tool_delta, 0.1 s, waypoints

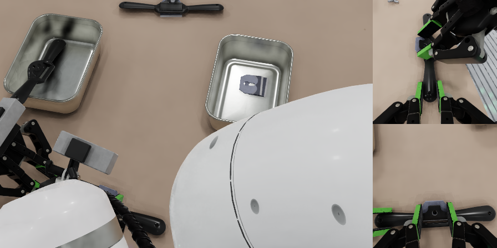R -128 725 332, 24 75 61, 93 1 -37, 43. L -212 734 359, 65 71 -25, -36 1 -93, 26. Camera 752, 0 84 54, 100 0 0

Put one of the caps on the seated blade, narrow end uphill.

R506500486501499501508 L500500500499500500482
